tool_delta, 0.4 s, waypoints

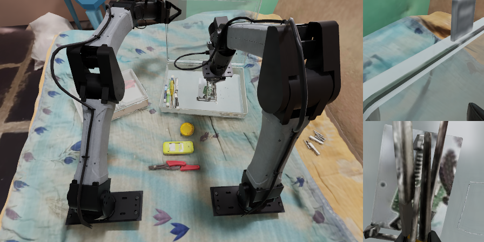R 131 508 472, -2 97 24, 100 0 9, 14. L -28 354 686, 77 27 57, 63 -18 -76, 61. Camera 603, 1 87 49, 100 -1 0

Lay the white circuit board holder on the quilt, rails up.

R505435513503505489486 L501501500499500501499
